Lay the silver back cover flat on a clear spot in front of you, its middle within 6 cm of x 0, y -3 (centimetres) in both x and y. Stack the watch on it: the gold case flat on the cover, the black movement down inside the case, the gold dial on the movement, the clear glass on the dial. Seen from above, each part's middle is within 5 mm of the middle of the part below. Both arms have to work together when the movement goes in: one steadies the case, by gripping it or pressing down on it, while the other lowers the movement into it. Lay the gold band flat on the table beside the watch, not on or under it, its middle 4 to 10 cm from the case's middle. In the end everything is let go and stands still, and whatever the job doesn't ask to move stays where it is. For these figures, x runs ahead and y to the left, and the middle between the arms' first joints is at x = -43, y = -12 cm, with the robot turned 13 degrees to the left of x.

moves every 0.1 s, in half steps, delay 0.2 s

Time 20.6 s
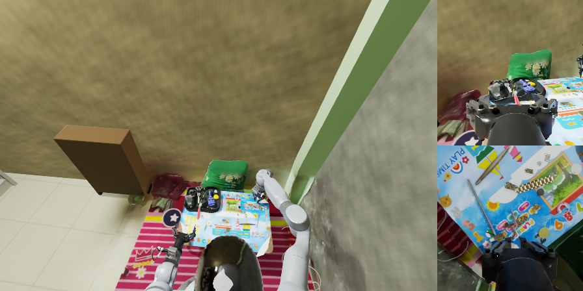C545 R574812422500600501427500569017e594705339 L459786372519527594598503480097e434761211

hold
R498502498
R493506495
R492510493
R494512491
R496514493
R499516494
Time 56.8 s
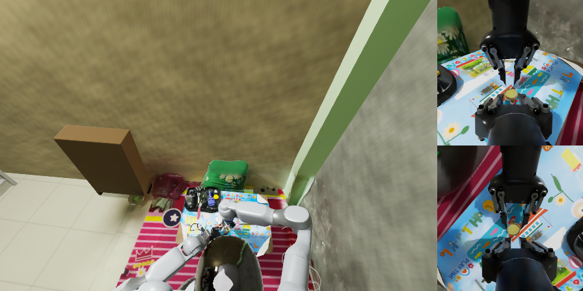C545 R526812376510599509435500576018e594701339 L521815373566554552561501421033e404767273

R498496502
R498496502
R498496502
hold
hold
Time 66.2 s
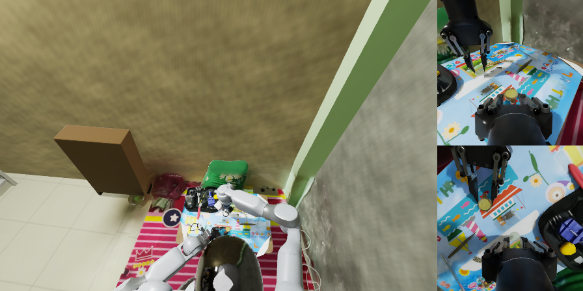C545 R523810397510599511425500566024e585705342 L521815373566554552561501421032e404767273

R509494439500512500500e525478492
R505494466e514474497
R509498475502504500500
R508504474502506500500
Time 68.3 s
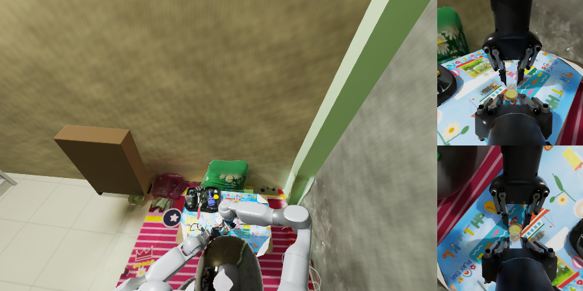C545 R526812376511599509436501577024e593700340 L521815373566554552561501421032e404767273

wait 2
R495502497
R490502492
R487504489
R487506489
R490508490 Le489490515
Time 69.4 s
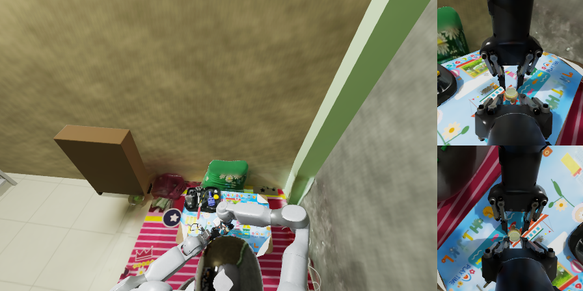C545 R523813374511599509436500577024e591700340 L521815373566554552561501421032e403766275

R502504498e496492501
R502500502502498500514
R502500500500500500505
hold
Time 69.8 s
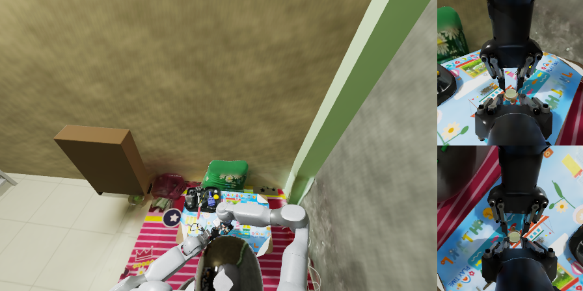C545 R523814374511599509436500577026e591700340 L521815373566554552561501421032e403766275

hold
hold
hold
R500492500500506502500 L500500500500500500514
R500484500501510504500 L500500500500500500511
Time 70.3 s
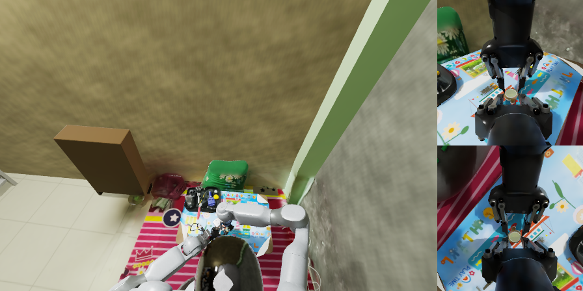C545 R523814374511599509436500577028e591700340 L521815373566554552561501421033e402765276

R507476513499520506500 L500500500500500500508e491490514
R516472525498530511500 Le488488519
R526482541499538513506 L492494493
R529494547501538512506 L485488487
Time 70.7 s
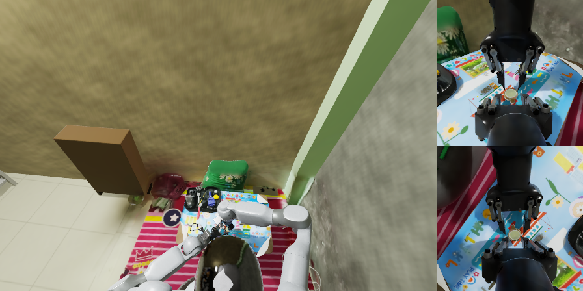C545 R525810375508599507447498585028e595700339 L521815373566554552561501421042e401764276

R530500544499538513505 L470474478
R528498545499538513500 L461464472
R531498548498538511500e522506489 L455458465
R528500545498538511500e508468498 L455456463e440438487
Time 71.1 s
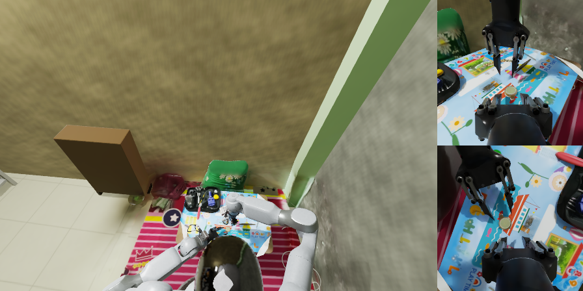C545 R530809384500600505473496596034e601702336 L516811369566554552561501421042e395759274

R523500532501522506500 L474470477e457454501
R532500532503520503500 L474472475
R525502531498530509500 L463466463
R527500531501524504500e495466503 L470472476
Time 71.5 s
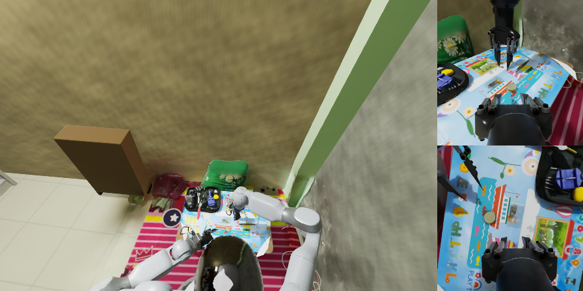C545 R533809389493600504493495600034e602698335 L509805363566554552561501421042e386750271

R530502532501522504500 L494486491
R526504533498530509500 L502496500
R532506542498534509500e498484500
R533506538499528506500 Le493488514
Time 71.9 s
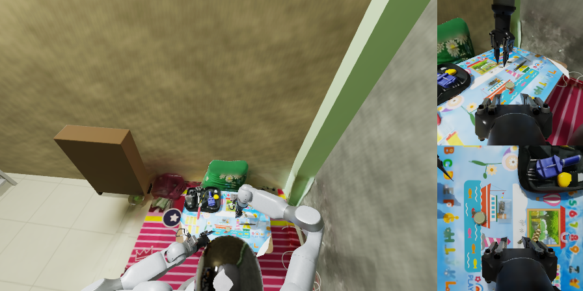C545 R538810396488599505514497599034e603695335 L505801360566554552561501421042e382745269

R523508530501522504500 Le493486516
R512506516500514502500e493486504
R513506511500510502500
R509504512500510502500
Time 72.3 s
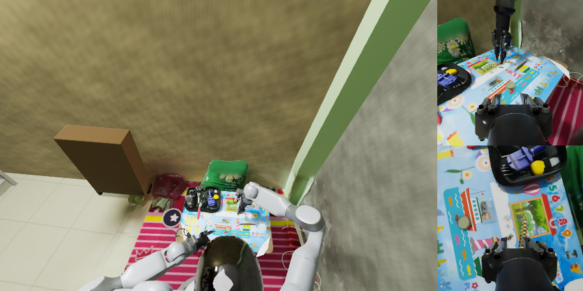C545 R542811402485599507530498595034e603694335 L505801360566554552561501421042e381744271

R513508513498512502500e491488504
R509506514499510504500e487480505
R514504515500508500500
R513506511500510500500
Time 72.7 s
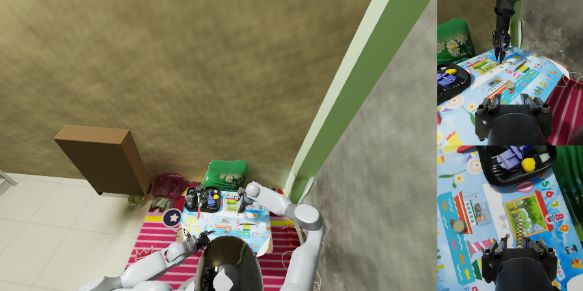C545 R543812404482598507538500593034e602692335 L505801360566554552561501421042e381743271

R506504509500508502500 Le494490511
R503504503e489484505 Le494490511
Re487480505
R507500503
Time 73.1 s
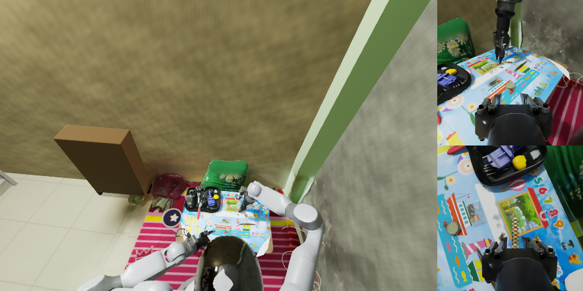C545 R544813405480598508543501590034e601691336 L505801360566554552561501421042e381743272

hold
hold
hold
hold
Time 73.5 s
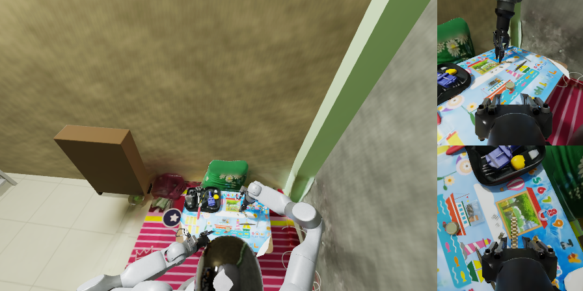C545 R545813406482598508542500591034e600690336 L505801360566554552561501421042e381742272

hold
R496508501
R493514504
R494518501
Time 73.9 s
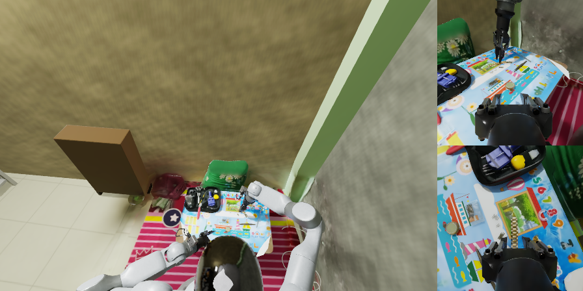C545 R545813406482598508542500591034e599690337 L505801360566554552561501421042e381742272

R496516501e474486510
R498514500e470478511
R508510500
R506506499
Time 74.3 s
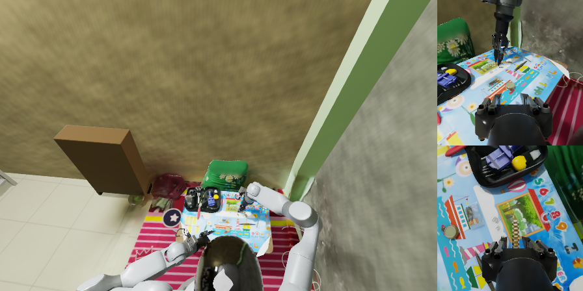C545 R543816406481598508542501591034e597689338 L505801360566554552561501421042e381742272

R504504501
R504504501500500498474
R504504499500500500474
R502504498500500500482
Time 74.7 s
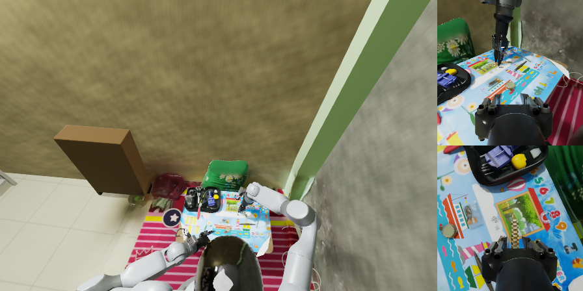C545 R544816407482598508542500591027e595688338 L505801360566554552561501421042e381742272

R502502498500500500493
R502502498500500500493
R502502498500500500493
R502494498
R502486498500498500490
R501470494500494500490e487458499
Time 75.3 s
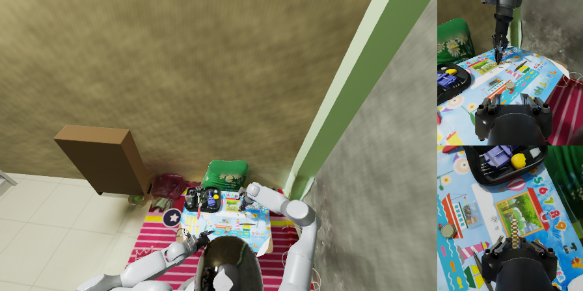C545 R544816406481598509542500591016e595687338 L505801360566554552561501421042e381742272

R498454490500490500490e487442497
R498468464502488498490
R492486436500490500490
R494496438498492500490
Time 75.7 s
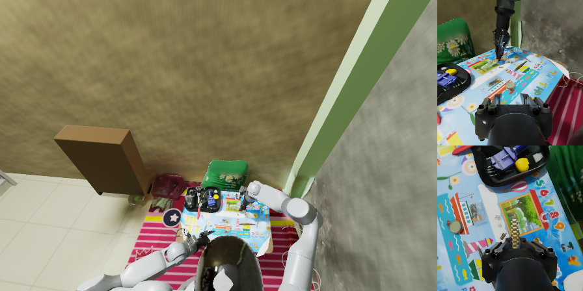C545 R544810403482598508537499593016e595680337 L505801360566554552561501421042e381742272

R495494442500492500490e507464486
R494496436500492500490e505458485
R497498441500492500490
R495500442500492500490
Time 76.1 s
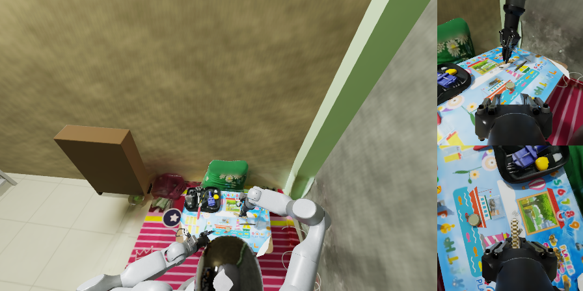C545 R543809390481598507532500595016e598674334 L505801360566554552561501421042e381742272

R496496446500494500490e502470489
R495498448498494500490e494468491
R498498466
R497508478500494500490
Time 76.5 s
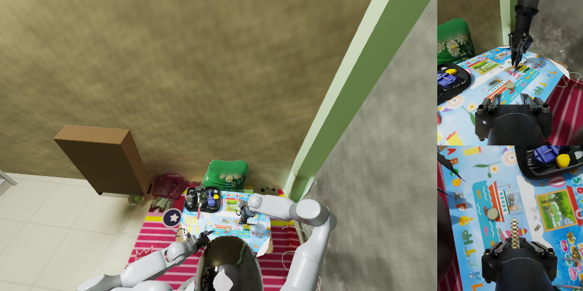C545 R542810379481598505527500596016e599670332 L505801360566554552561501421042e381742272

R495514487502494502490
R498518490500496500490e481496508
R498514490500496500490e477492509
R501510496
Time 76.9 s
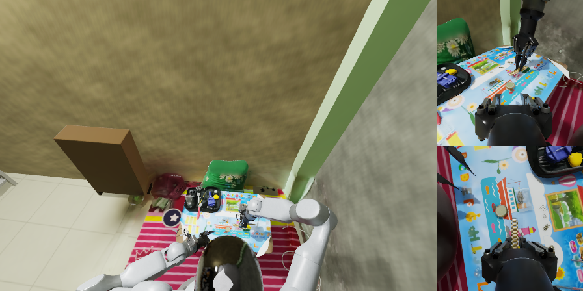C545 R542813375480598504524501597016e598669332 L505801360566554552561501421042e381742272

R500504498
R498506500500498500490
R497510503500496500490
R497514503
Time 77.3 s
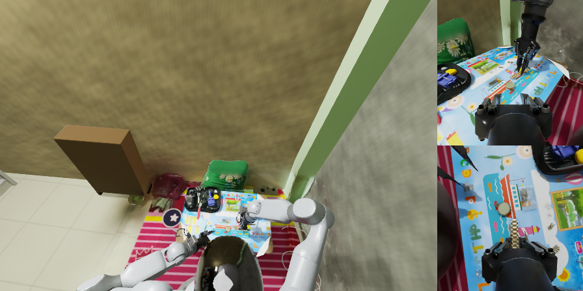C545 R542815374481598504523500597016e596669333 L505801360566554552561501421042e381742272

R497506505
R499502504
hold
hold
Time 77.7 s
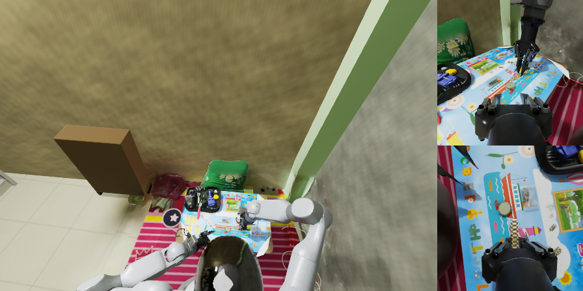C545 R542816375481598504522500598016e596670334 L505801360566554552561501421042e381742272

R498502502500498500514
R498502502500498500511
R500502502500500500508
R501502504
R501502504
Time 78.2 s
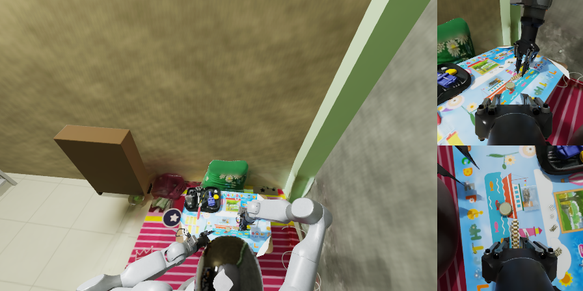C545 R542816374480598503521501598024e596669334 L505801360566554552561501421042e381742272

R501502504
R501492504
R501484504
R503462503
R505446503
R520440500
R536442494
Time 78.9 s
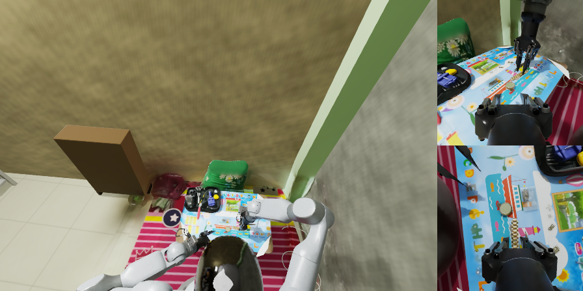C545 R542810375481598504521500598026e597665331 L505801360566554552561501421042e381742272

R549448491
R553452490
R534472495
R510488500
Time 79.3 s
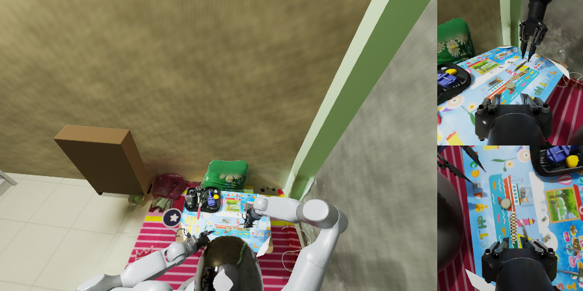C545 R551800373481598504521500598026e601658325 L505801360566554552561501421042e381742272

hold
R498496500
R498496502
R498496502
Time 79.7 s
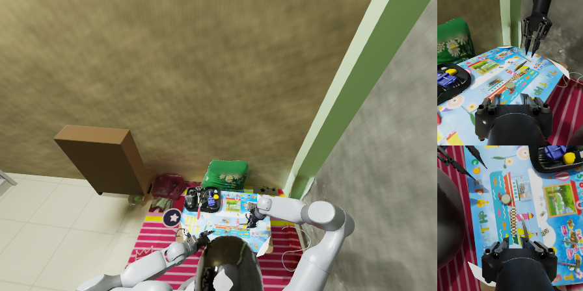C545 R553799372481598504521500598026e604656323 L505801360566554552561501421042e381742272

R498496502
hold
hold
hold
hold
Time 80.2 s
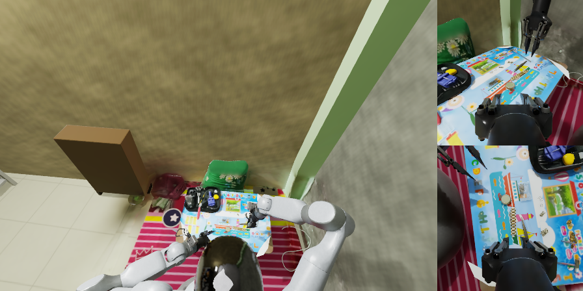C545 R553798372481598504521500598026e604656323 L505801360566554552561501421042e381742272

hold
hold
hold
hold
